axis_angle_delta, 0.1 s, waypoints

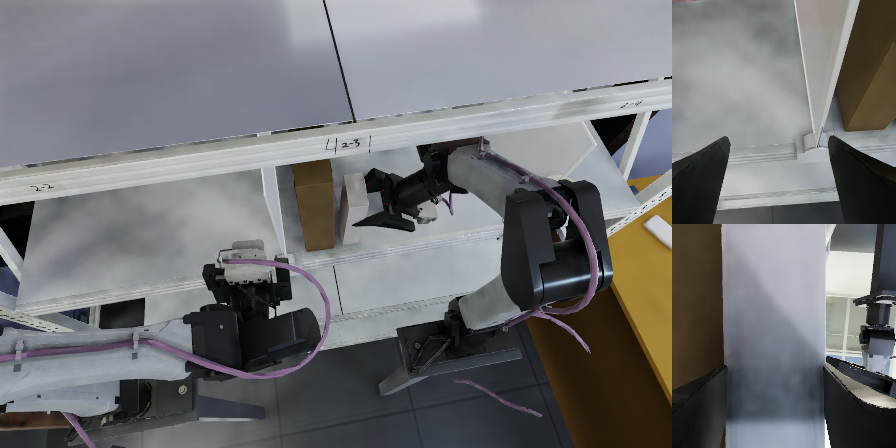R 261 -154 128, 8 71 -70, -100 3 -7, 62. L 169 52 166, 97 -5 -23, -6 -100 -6, 74. Camera -98 -46 808, 44 -8 -90, -18 -98 0

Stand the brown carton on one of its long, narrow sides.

right position: 0.7 0.8 -0.2; rotation: 0.72 -0.24 -0.65 1.0; gripper: 2.2
left position: -0.5 2.1 -2.0; rotation: -0.73 0.68 -0.06 5.6; gripper: 7.3
